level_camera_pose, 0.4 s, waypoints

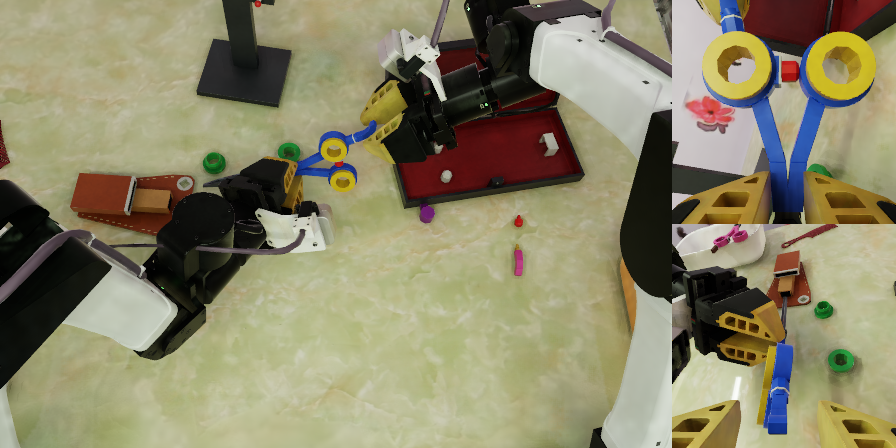R 64 575 389, -88 45 -14, -3 24 97, 39. L -32 631 360, 51 22 83, 26 88 -40, 16. Camera 707, 3 91 42, 100 -4 0
R516644347412545486497524597039 L492658340551522583526588460016

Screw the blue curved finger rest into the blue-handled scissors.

R516644347412545486499527596000 L492658340552522583526588460000
